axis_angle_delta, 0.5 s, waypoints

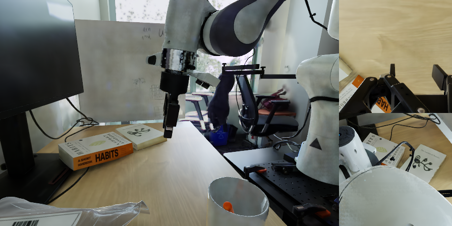R 524 -76 147, 12 -10 -99, 17 98 -8, 61. Camera 631 366 309, -24 -94 -24, -97 25 0

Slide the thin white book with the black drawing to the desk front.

position: 2.8 -9.2 -1.6; rotation: -0.02 -0.16 -0.99 13.5; gripper: 6.3
